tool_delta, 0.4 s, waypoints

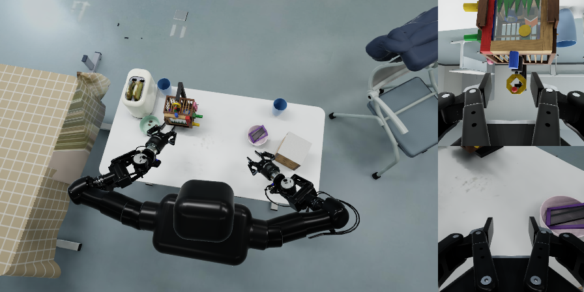R 156 1298 326, -51 55 66, 79 0 61, 48. L -248 1206 449, 32 48 82, -93 1 36, 48. Camera 1444, -1 96 28, 100 1 0

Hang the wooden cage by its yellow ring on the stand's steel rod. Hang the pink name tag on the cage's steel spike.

done
